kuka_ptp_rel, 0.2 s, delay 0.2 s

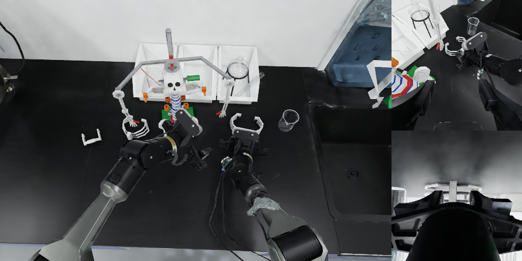R joints 22 136 -88 78 -28 -59, 584 -167 29, 85 -15 -50, 16 99 -2, 38. L joints -26 119 -107 -27 42 36, 481 -9 196, 49 -56 -67, -76 -65 -2, 64. Camera 170 -13 839, 47 2 -88, 4 -100 0

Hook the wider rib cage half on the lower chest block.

R: PTP_REL {A1 -0.02, A2 -0.05, A3 0.03, A4 0.01, A5 -0.02, A6 -0.09}
R: GRIP(0.0)
L: GRIP(63.6)
